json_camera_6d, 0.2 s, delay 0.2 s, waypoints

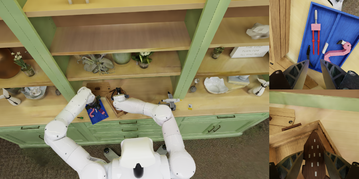R -123 62 1379, -8 -10 99, 98 -17 6, 40. L -321 130 1326, 1 32 95, -69 69 -23, 23. Camera 1265, -2 -54 -84
{"right": {"position": [-0.123, 0.062, 1.379], "rotation": [-0.161, -0.980, -0.115, 0.984, -0.169, 0.061], "gripper": 0.040}, "left": {"position": [-0.321, 0.130, 1.326], "rotation": [0.723, 0.653, -0.227, -0.691, 0.686, -0.226], "gripper": 0.023}}

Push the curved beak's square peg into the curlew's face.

{"right": {"position": [-0.125, 0.052, 1.363], "rotation": [-0.153, -0.981, -0.116, 0.984, -0.162, 0.069], "gripper": 0.000}, "left": {"position": [-0.322, 0.131, 1.326], "rotation": [0.730, 0.644, -0.229, -0.684, 0.695, -0.224], "gripper": 0.024}}
